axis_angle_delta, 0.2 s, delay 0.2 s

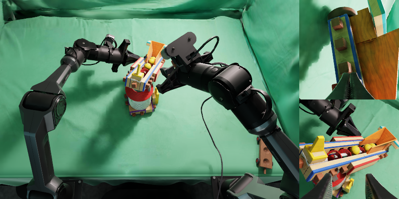R 310 -67 327, 57 42 -70, 60 -80 1, 32. L 485 33 107, 21 -84 -50, 34 -42 84, 0. Camera 0 0 851, 38 -2 -92, -2 -100 1

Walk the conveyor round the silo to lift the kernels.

right position: 0.0 0.0 0.0; rotation: -0.95 0.18 -0.25 0.1; gripper: 3.1
left position: -1.6 -5.9 -0.1; rotation: -0.06 0.45 -0.89 3.1
